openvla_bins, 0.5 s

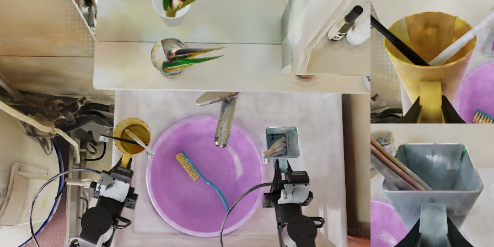R 220 96 969, -3 -89 46, 100 -5 -2, 17. L -135 88 954, 24 -83 50, 96 29 2, 15. Camera 1139, -1 -17 -99

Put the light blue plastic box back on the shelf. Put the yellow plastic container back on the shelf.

100 109 37 121 131 139 0 122 110 35 125 126 96 0
